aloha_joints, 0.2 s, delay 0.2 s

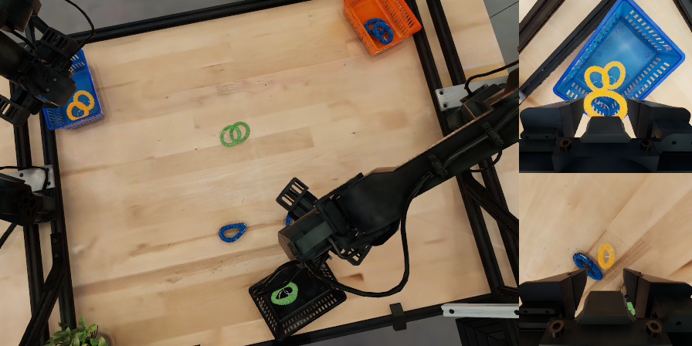R joints 21 112 79 -46 -3 -17, -150 -89 52, -10 14 -98, -78 -62 -1, 44. L joints 64 83 56 -63 -1 104, 205 348 93, 0 -1 -100, 74 -67 1, 48. Camera -130 9 714, 15 -2 -99, -20 -98 -1
[1.111, 1.448, 0.982, -1.102, -0.013, 1.812, 0.60, 0.374, 1.957, 1.377, -0.802, -0.050, -0.291, 0.55]

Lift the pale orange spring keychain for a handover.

[1.129, 1.452, 0.981, -1.099, -0.026, 1.839, 0.07, 0.374, 1.963, 1.359, -0.779, -0.057, -0.281, 0.55]
